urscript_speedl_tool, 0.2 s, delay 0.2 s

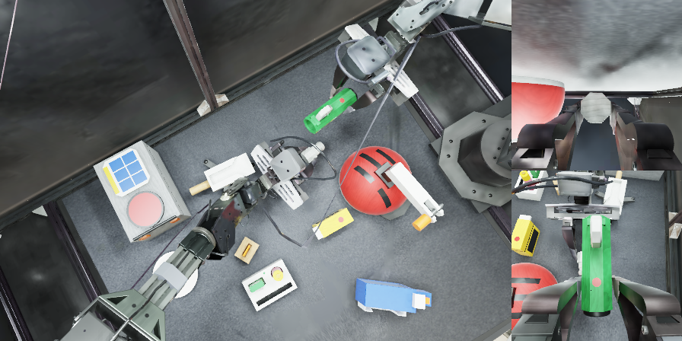R 152 567 223, -48 79 -37, -61 0 79, 31. L 111 709 155, 72 44 53, -59 0 81, 26. Camera 753, 0 99 17, 100 0 0

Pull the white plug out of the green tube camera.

speedl(in_tool([0.000, 0.000, 0.000, 0.00, 0.00, 0.00]), a=5) # right
rq_move(255) # right
speedl(in_tool([0.027, -0.004, 0.021, 0.00, 0.00, 0.00]), a=5) # left
rq_move(252) # left
